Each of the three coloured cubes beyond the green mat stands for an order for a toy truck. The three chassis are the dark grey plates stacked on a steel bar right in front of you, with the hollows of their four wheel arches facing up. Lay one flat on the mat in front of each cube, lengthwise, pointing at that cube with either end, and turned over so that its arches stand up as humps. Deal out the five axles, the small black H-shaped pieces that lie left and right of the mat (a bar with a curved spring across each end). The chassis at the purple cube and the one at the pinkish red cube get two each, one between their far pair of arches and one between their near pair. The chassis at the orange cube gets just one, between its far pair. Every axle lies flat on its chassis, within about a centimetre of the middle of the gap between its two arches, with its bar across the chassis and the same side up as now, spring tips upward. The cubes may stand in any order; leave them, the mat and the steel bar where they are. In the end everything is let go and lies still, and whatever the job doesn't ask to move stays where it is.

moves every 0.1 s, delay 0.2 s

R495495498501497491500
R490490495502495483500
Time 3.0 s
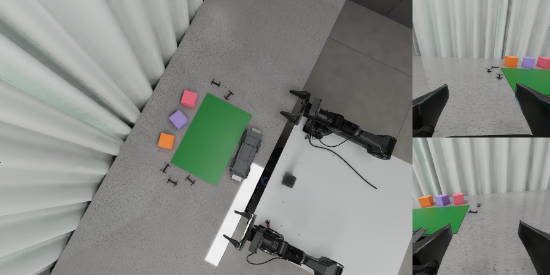C582 R591810332409504542542507590099 L530809200409501541541496591099

R481485489506489473500
R474482484509483468500
R468485477510477464500
R466489472509472462500
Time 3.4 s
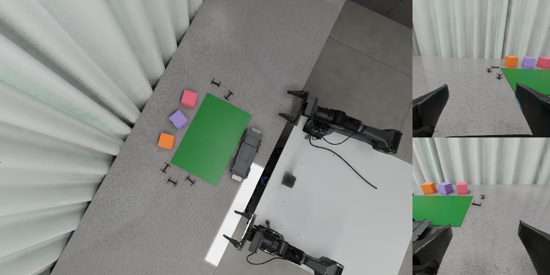C582 R585807328409527532532495595099 L530809200409501541541496591099

R465494467508467465495
R464497460506463468495
R464500452504459474500
R466502449502458477500
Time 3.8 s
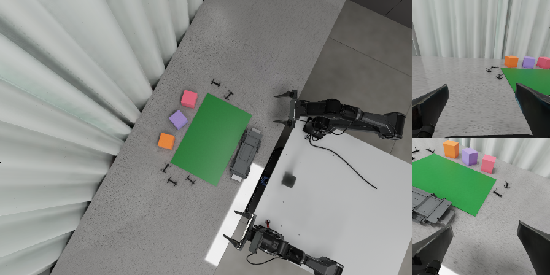C582 R573805318421561506491479597095 L530809200409501541541496591099

R469505444499455480500
R471506440497454482500
R477507438494453486500
R482507437491453489500
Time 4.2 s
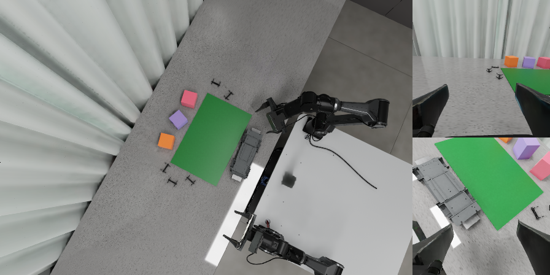C582 R558809303445580475442485580095 L530809200409501541541496591099

R491507444490460492500
R498505451489466494500
R507496466491479496500
R513488477492487498500
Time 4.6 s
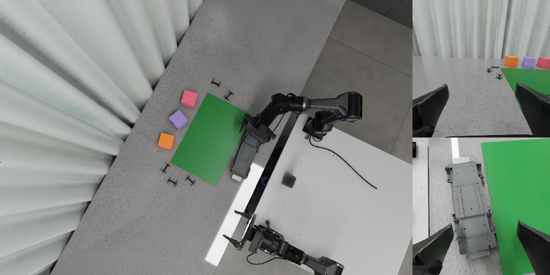C582 R548817287469583453413496549095 L530809200409501541541496591099

R516483483493493498500
R517481485494494498500
R517482486494495498500
R518482486494495498500
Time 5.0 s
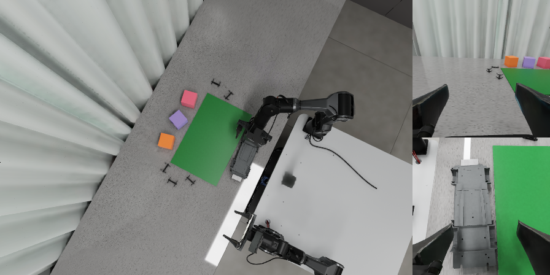C582 R547818285472582450410496544095 L530809200409501541541496591099

R516484488494495498500
R513488491496496498500
R509494494498497498500
R505498497
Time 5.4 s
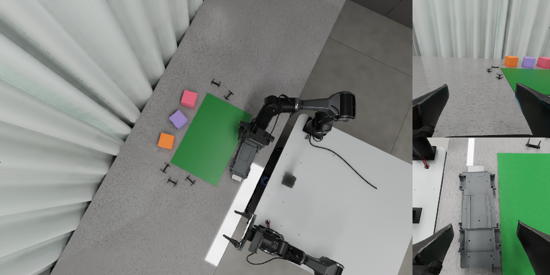C582 R550815282475580445409499541095 L530809200409501541541496591099

R503500499
hold
hold
hold
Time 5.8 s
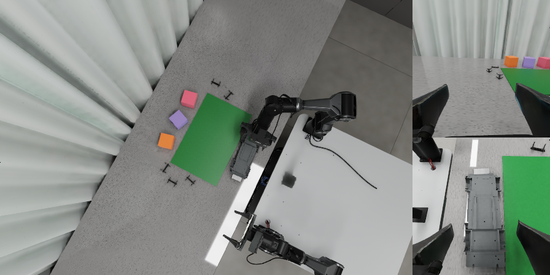C582 R551814282476580445408500540095 L530809200409501541541496591099

hold
R497512493500501499492
R493524485501501498492
R493532485
R493535491501502498500
R495524497
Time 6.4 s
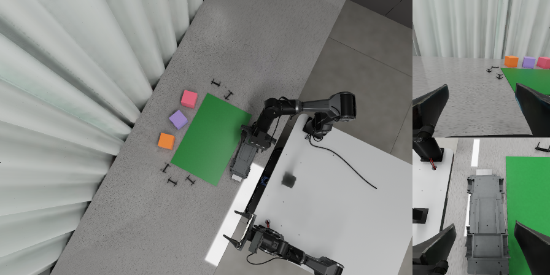C582 R551818277478580445408501538088 L530809200409501541541496591099

R497513500
R498507500
R499506501
R499506501
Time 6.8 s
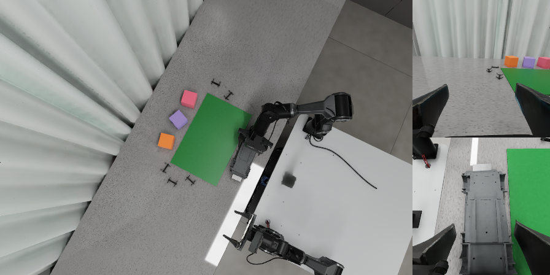C582 R550823277477581445409502540087 L530809200409501541541496591099

R500505501
R500504501
R500503500
R500502500500500500471
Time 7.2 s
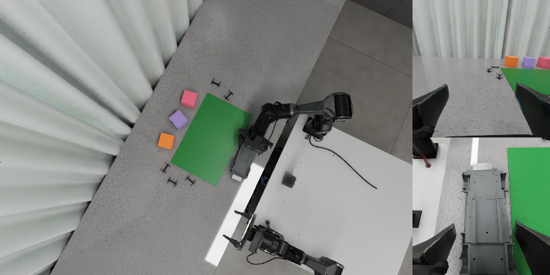C582 R550824277478581445408502540087 L530809200409501541541496591099

R500501500500500500471
R500500500500500500485
R500500500500500500492
R500500500500500500492
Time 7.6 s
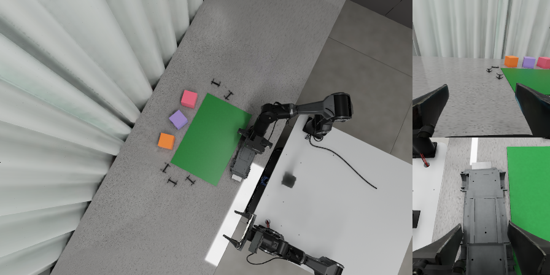C582 R549824277477581446409502541067 L530809200409501541541496591099

R500500500500500500492
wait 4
R500486500
R501472500
R497460501491509494490
R495453503483517489490
R491455504475527485490 L500491505505502492500
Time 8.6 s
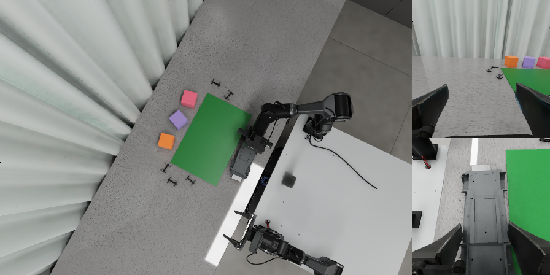C582 R549819276478580444409504542067 L530809200409501541541496591099

R489459504470532483490 L499481510511504485500
R488462504468534482490 L499467522519506474500
R487463504466535481490 L498455531525508467500
R488464503465533479490 L498453543528509461500
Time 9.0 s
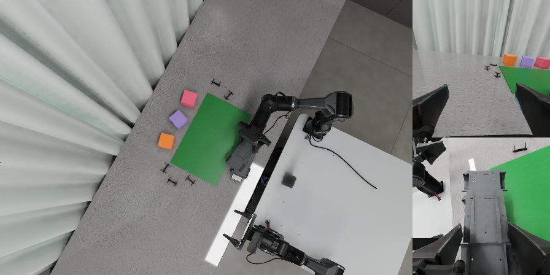C582 R546810279472570434428530562067 L530808201410508543542486590099

R488465503464531479490 L499455550528510459500
R487465503464532480490 L500459559527511458495
R487465504464533480490 L500462564526511457495
R486465505464534481490 L501465571526512457500
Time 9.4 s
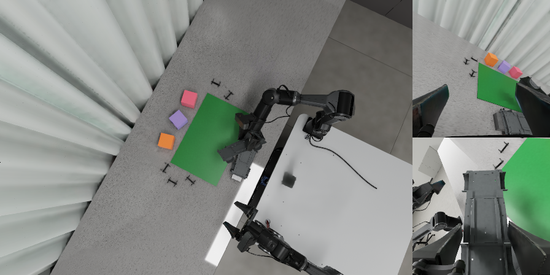C582 R541801280457551425472571564067 L529791216425531558532440573098

R486465506464534481490 L503467576526513456500
R486466507464534481490 L505470581526513456500
R486466506465534481490 L507471583526513456500
R487468505465533482490 L509476584526514456500
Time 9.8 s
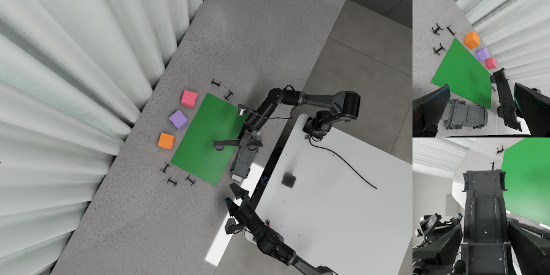C582 R537794282437537432515592536067 L526782238450543575503414551095

R487470505466532482490 L510479583526514457500
R489475505471527486490 L513484571523513464495
R492479504477522489490 L515487558520513471495
R496484502487513495490 L517485536515511482500
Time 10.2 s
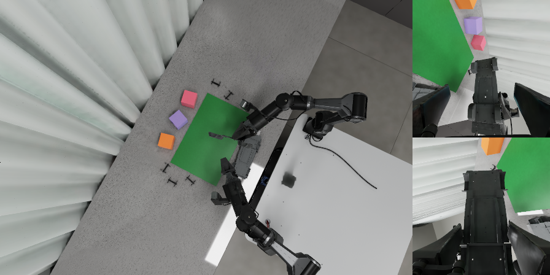C582 R533788283423532445540592497067 L522782260473541587469411533094

R499487501494505499490 L519478520512510491500
R501489500 L522473510510509496500
R502489499501499503490 L523471507509509498500
R502489499502499503490 L523472506509509498500
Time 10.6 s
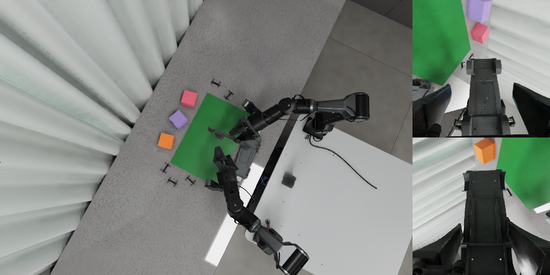C582 R531786283417531453546585475067 L520786270481538591454415526091

R502489499502499503490 L523472506509509498500
R502490499502499503490 L521476505507508498500
R501492499 L518483502505507499500
R501495499 L513489500503505499500
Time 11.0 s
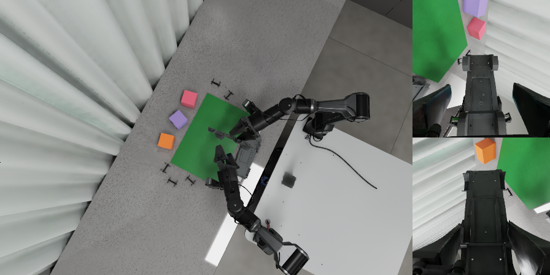C582 R531785284417531453545586476067 L522782272484533593454414523091

R500498499 L508495500502503499500
L503498500
hold
hold
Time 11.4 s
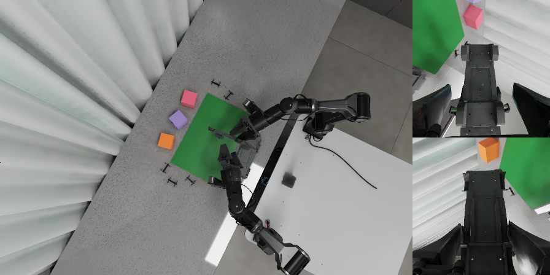C582 R531784284417530453544587476067 L525779272488531595454414522091

hold
L499501510500501500500
L498502520500502499500
L497507528500502499495
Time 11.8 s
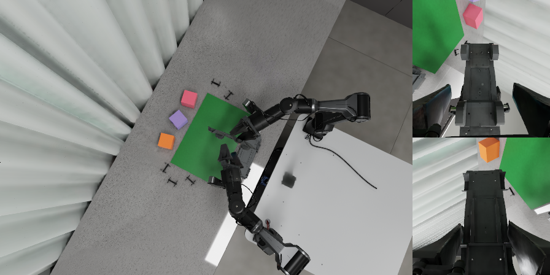C582 R531784283417530453544587477067 L525779272489530595454414522091

L494515531500501498495
L495517527
L497514522
L498508513
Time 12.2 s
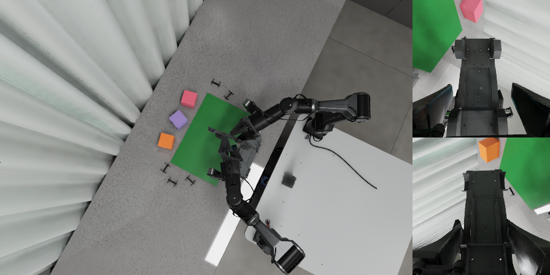C582 R531784283417530453544587477067 L525781281493529595454414523087

L498504506
L497502503
L498502502
L498503502
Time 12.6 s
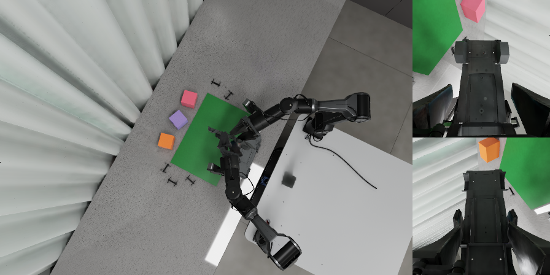C582 R531784283417530453544587477067 L525783284492529595453415522087

L498503501
L499502501
hold
L500500500500500500472
L500501500500500500472
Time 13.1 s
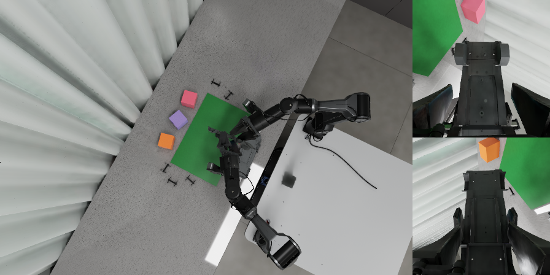C582 R531784283417530453544587477067 L525783285492530595453415523087

L500501500500500500485
L500501500500500500491
L500501500500500500492
L500501500500500500492
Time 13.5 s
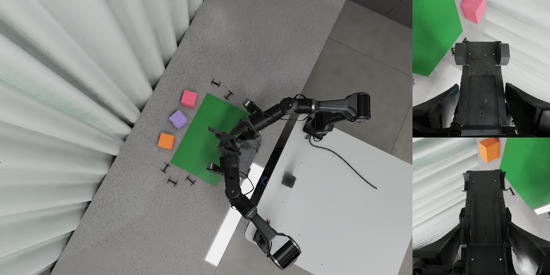C582 R531783283417530453544587477067 L525783285492530595453414523067

R500500500500500500518
R500500500499500500518
R500500500499500500511
hold
hold
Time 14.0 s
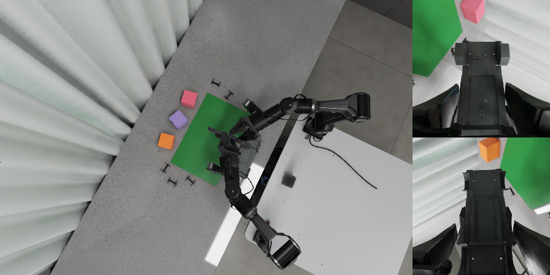C582 R531783283417529453544587477084 L525783285492530595454414523067

hold
R513495508500500499505
R526488515501500499505
R532497514510491506500 L493505496493502507490
R531509509520481512500 L487509492485504514490
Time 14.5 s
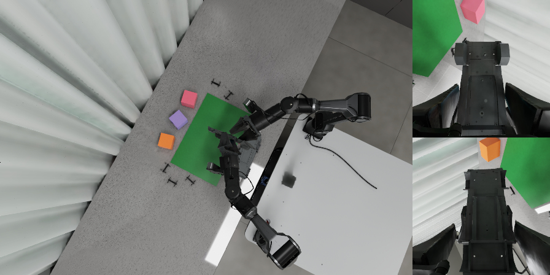C582 R534781285417529452544587476088 L525783285492530595454414523067

R522522501528473517500 L477517486475507524490
R515524495530469519500 L469524482468509530490
R510526492530468520500 L463530479464510535490
R509527492530467520500 L458533477463509537490
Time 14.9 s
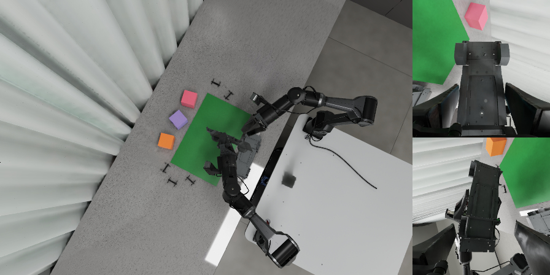C582 R543784288426530440529595512088 L521787282493548587475414545067

R509527493531468521500 L455533477463508539490
R509526493532470521500 L454533478464508540490
R510527493532471521500 L453532479465509541490
R510527493533472520500 L451531480466510542490
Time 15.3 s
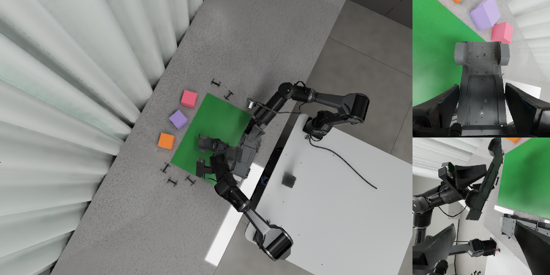C582 R545793286443540428495585552088 L512801275481578560512441580067

R510528491532470519500 L452532482468510541490
R510529491532468519500 L453533484470511540490
R509531492531466518500 L464531492482508530490
R509532492530465517500 L474527500492506521490
